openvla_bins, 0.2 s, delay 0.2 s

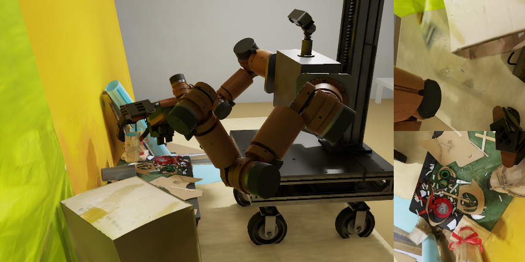R -298 34 1992, 2 96 27, 97 5 -24, 52, tips -92 -70 152, -118 -141 148, -81 -145 151, -38 -90 41, -19 -109 35. L -32 55 1440, 40 91 13, -85 31 43, 151, tips -95 46 167, -181 205 114, -158 229 110, -37 91 41, -19 109 33. Camera 911, 0 -94 -34

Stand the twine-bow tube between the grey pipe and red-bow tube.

122 126 134 128 130 129 86 128 128 128 128 128 128 128 128 128 128 128 128 128 128 128 128 128 128 128 128 128 253 128 128 128 128 128 128 128 128 128 128 128 128 128 128 128
